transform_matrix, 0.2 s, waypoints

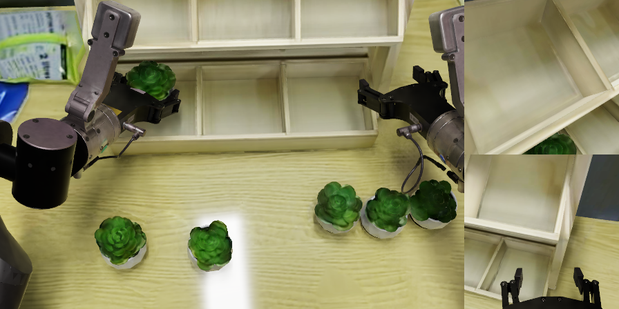R 460 -217 149, 80 15 -58, 17 -99 -2, 71. L 512 111 101, 66 -40 -64, -52 -85 -1, 64. Camera 117 36 832, 36 -4 -93, -11 -99 0
right matrix: 0.577 0.171 0.799 0.460 0.084 -0.985 0.150 -0.217 0.813 -0.019 -0.582 0.149; gripper: 0.071
left matrix: 0.543 -0.524 0.656 0.512 -0.340 -0.852 -0.399 0.111 0.767 -0.007 -0.641 0.101; gripper: 0.064

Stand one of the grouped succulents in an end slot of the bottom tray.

left matrix: 0.546 -0.524 0.654 0.522 -0.339 -0.852 -0.400 0.101 0.766 -0.003 -0.643 0.073; gripper: 0.023
